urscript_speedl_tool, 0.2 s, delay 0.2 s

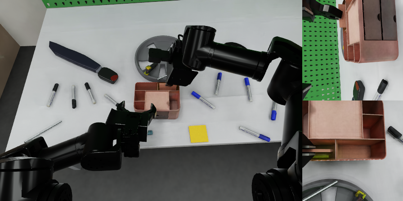R 45 742 464, -26 96 -9, 3 10 99, 4. L -76 670 334, 5 43 90, -99 -6 9, 96. Camera 857, -4 89 46, 100 4 0

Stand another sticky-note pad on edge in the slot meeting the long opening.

speedl(in_tool([0.000, 0.000, 0.000, 0.00, 0.00, 0.00]), a=5) # right
rq_move(127) # right
speedl(in_tool([-0.017, -0.015, -0.004, 0.33, 0.14, -0.09]), a=5) # left
rq_move(147) # left
